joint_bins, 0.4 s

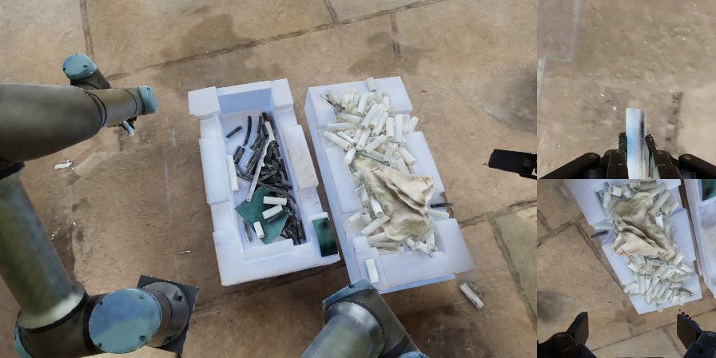R joints 44 -127 110 -95 -70 -41, 374 -339 594, 48 1 -88, 1 100 2, 88. L joints 110 -45 97 -143 -91 -11, 556 620 65, 0 0 -100, -52 86 0, 19. Camera 107 15 1056, 33 7 -94, 20 -98 0

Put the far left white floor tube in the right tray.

128 128 128 128 128 128 255 127 125 128 131 128 128 0
